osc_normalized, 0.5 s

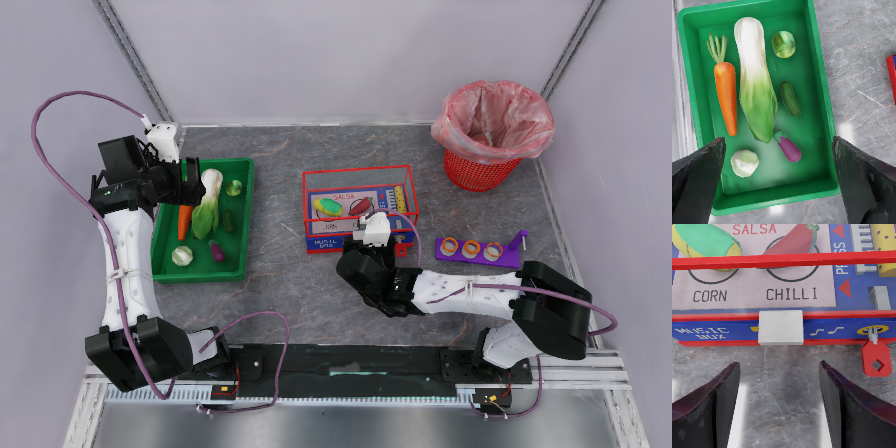R 245 -31 121, 91 10 -40, 9 -100 -4, 60. L 327 365 258, 76 -9 -64, -13 -99 -1, 81. Camera -159 7 949, 49 3 -87, 1 -100 -3

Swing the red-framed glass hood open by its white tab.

[0.103, 0.017, -0.078, -0.001, 0.003, 0.012, -0.48, 0.000, 0.000, 0.000, 0.000, 0.000, 0.000, -1.00]
